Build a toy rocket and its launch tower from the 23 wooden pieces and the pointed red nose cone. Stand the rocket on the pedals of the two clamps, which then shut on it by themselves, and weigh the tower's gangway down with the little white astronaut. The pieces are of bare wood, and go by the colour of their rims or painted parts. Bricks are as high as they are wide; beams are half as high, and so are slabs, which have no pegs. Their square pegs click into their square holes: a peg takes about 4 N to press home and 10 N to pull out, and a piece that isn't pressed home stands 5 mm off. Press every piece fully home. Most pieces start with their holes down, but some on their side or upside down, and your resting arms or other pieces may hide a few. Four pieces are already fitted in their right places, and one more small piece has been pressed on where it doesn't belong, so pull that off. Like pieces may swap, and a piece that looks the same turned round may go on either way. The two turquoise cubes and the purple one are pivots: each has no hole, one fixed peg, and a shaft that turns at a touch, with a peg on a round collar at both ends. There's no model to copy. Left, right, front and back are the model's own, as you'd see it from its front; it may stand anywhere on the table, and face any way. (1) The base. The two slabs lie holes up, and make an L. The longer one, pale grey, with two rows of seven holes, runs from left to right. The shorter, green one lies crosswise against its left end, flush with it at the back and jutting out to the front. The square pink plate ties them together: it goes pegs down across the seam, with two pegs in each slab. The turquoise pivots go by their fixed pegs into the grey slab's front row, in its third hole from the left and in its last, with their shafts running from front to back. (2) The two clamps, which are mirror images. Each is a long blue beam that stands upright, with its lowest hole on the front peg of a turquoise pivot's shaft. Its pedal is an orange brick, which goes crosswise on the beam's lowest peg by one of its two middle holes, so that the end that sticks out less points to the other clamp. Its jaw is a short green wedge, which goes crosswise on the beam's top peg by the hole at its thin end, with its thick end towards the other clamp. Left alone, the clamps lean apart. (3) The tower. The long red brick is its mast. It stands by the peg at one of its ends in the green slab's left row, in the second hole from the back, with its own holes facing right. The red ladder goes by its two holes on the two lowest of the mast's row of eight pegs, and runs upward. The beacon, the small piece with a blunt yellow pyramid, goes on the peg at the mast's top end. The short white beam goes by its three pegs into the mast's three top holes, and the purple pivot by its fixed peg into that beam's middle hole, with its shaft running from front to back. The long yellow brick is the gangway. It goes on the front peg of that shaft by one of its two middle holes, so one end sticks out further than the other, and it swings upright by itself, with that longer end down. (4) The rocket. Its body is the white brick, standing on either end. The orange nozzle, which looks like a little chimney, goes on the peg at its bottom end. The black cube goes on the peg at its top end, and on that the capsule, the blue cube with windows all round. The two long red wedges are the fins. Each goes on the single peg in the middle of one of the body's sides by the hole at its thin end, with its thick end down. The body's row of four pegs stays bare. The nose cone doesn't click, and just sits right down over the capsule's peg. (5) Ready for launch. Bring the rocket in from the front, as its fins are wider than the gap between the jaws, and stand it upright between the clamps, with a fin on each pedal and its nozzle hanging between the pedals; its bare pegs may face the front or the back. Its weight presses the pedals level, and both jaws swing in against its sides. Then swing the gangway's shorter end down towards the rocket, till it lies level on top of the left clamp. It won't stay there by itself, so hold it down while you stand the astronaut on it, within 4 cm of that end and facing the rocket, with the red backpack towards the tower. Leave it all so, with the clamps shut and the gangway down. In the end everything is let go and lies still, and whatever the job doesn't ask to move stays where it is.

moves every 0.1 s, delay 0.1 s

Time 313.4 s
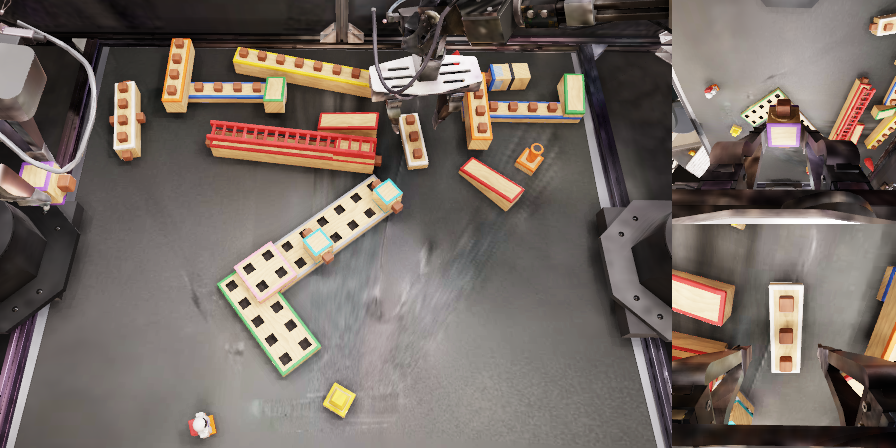C566 R529669368500600500401500488054 L430611311531595500500500600031

R501502500
hold
hold
hold
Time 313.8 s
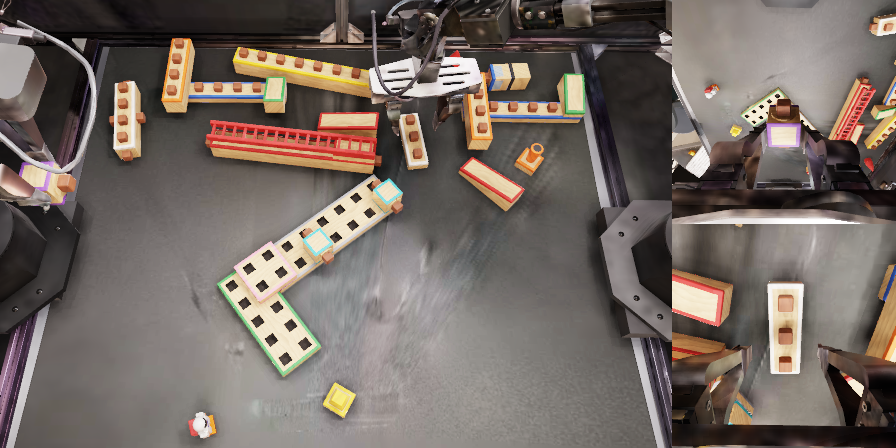C566 R530669368501600499401500488054 L430611311531595500500500600031

hold
R501508501500499500490
R501515501500499500490
R501518502500500500494
R500515501
